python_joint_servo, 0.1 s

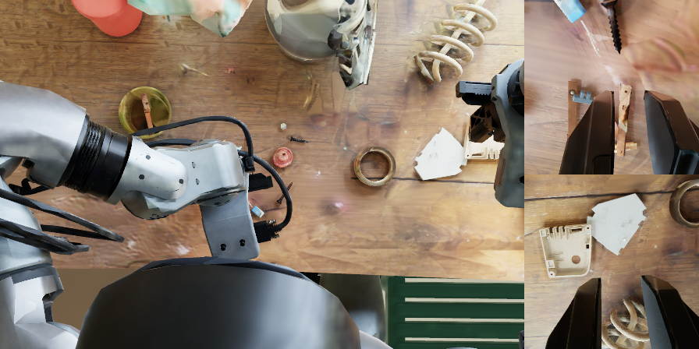R joints -90 -79 81 14 0 -75 77, 216 -216 142, -19 1 -98, 4 100 0, 19. L joints -91 41 -112 -34 11 32 -58, 159 47 20, -2 0 -100, -27 96 1, 15. Camera 141 -4 705, 4 1 -100, 5 -100 -1
right.servo_j([-1.565, -1.371, 1.421, 0.247, 0.002, -1.317, 1.336])
right.gripper.move(0.019)
left.servo_j([-1.595, 0.717, -1.946, -0.587, 0.193, 0.550, -1.008])
left.gripper.move(0.015)

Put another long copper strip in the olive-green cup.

right.gripper.move(0.018)
left.servo_j([-1.581, 0.705, -1.967, -0.554, 0.217, 0.531, -0.986])
left.gripper.move(0.016)
